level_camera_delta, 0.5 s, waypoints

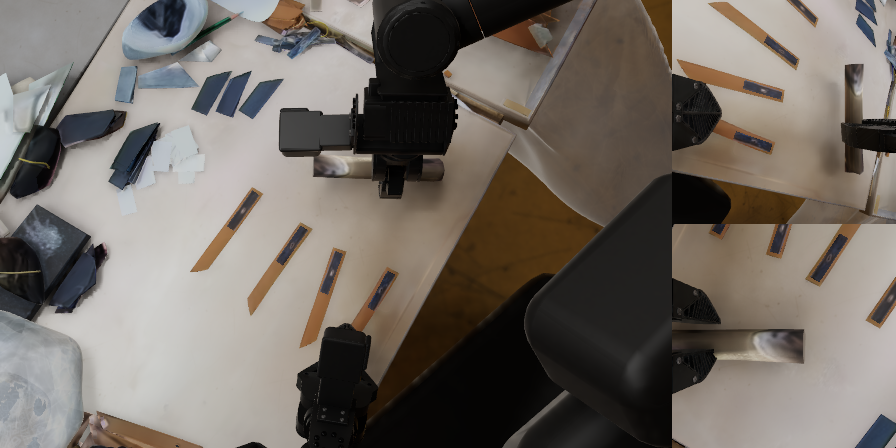R 64 1161 312, -1 100 1, 2 -1 100, 24. L 11 1168 109, 10 76 64, 99 1 -17, 0. Camera 1205, 0 98 21, 100 0 0

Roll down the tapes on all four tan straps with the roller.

R497465455500503543476 L500503499500500500500
